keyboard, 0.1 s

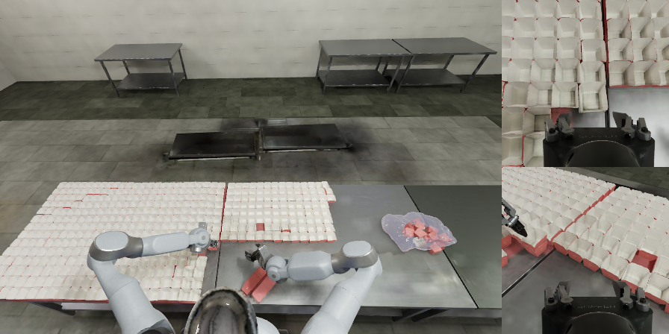R -29 1192 520, -40 68 62, 84 -1 55, 67. L -264 1209 551, 0 94 34, 100 1 -2, 68. Camera 1322, -2 72 70, 100 2 0

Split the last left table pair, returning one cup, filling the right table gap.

R> a11 r1 s11 i2 q3 j2 L> a1 s1
